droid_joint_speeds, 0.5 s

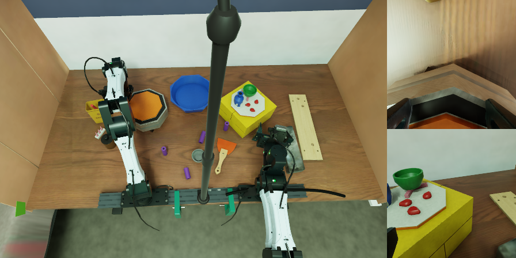R joints -2 1 2 -6 10 6, 236 -297 179, 97 -22 -13, -23 -97 -8, 99. L joints 10 128 117 -75 -7 -73, 437 358 110, 1 13 -99, 100 -9 -1, 62. Camera -189 46 992, 47 -1 -88, -4 -100 0

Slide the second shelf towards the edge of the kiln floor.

[0.00, 0.00, 0.00, 0.00, 0.00, 0.00, 0.00, -0.02, 0.00, 0.01, -0.08, 0.27, -0.02, 0.38]
